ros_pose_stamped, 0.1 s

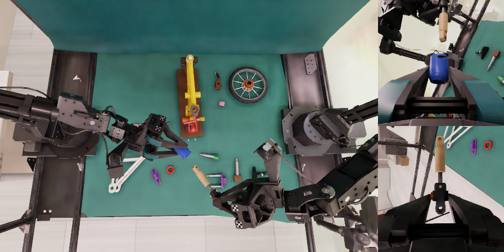R -219 -56 318, -9 80 -60, 27 -56 -78, 25. L -97 36 296, -33 -94 -12, -38 25 -89, 27. Camera -150 25 793, 22 -2 -97, 0 -100 2
right_pose: {position: {x: -0.2187, y: -0.0556, z: 0.3178}, orientation: {x: -0.883, y: -0.141, z: -0.023, w: 0.447}}
right_gripper: {position: 0.0253}
left_pose: {position: {x: -0.0973, y: 0.0361, z: 0.2956}, orientation: {x: 0.045, y: -0.747, z: 0.612, w: 0.257}}
left_gripper: {position: 0.0268}

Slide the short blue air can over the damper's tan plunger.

right_pose: {position: {x: -0.2186, y: -0.0557, z: 0.3177}, orientation: {x: -0.883, y: -0.141, z: -0.024, w: 0.447}}
right_gripper: {position: 0.0000}
left_pose: {position: {x: -0.1085, y: 0.0260, z: 0.2952}, orientation: {x: 0.047, y: -0.747, z: 0.609, w: 0.261}}
left_gripper: {position: 0.0000}
